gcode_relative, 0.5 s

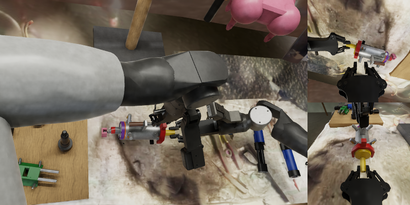R 392 -98 23, 3 87 -48, 100 -2 3, 17. L 387 -30 126, 12 -12 -99, -19 97 -14, 22. Camera 154 193 707, 43 -30 -85, -11 -95 28

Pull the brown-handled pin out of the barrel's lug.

T1 G91 G1 X0.0 Y0.0 Z0.0 A0.0 B0.0 C0.0 S0.0
T2 G91 G1 X3.1 Y32.3 Z11.5 A-12.4 B18.1 C17.9 S22.1
